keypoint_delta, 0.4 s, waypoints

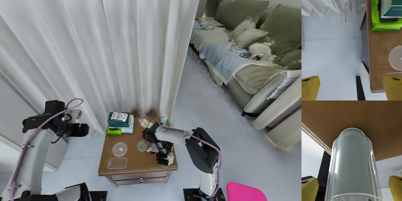R 119 765 283, 40 91 -15, 35 0 94, 82. L -372 584 343, -1 91 41, 100 0 2, 73. Camera 822, 1 71 70, 100 -2 0

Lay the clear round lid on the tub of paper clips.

R537369486445528536467509535 L577578503515504481507504503
